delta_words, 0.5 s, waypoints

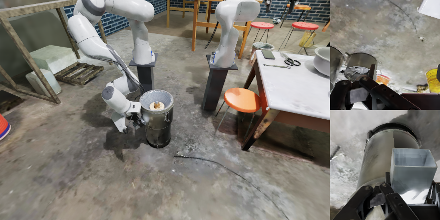R -162 722 635, 32 92 24, -60 0 80, 50. L 462 121 698, -6 88 -47, 100 3 -7, 87. Camera 984, 0 69 73, 100 0 0

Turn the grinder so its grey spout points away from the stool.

R left 20 away 65 tipaway 7 cw 8 tipright 6 close 1
